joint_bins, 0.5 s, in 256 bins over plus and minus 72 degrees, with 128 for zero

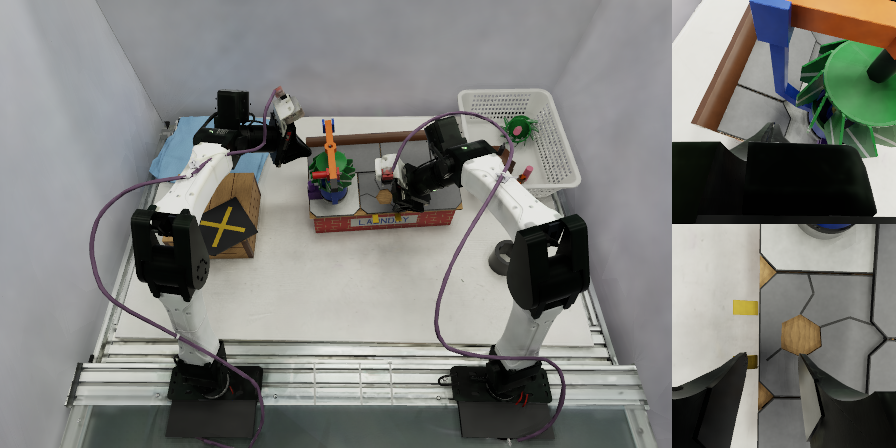R joints 18 105 88 -48 -42 -72, 379 -94 157, 10 73 -68, 97 6 22, 43. L joints -8 111 98 -26 54 34, 473 110 226, 33 -87 -37, -93 -36 0, 0. Camera -157 10 958, 51 3 -86, 1 -100 -4

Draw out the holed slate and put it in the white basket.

128 128 128 128 128 128 132 128 127 127 128 128 128 0
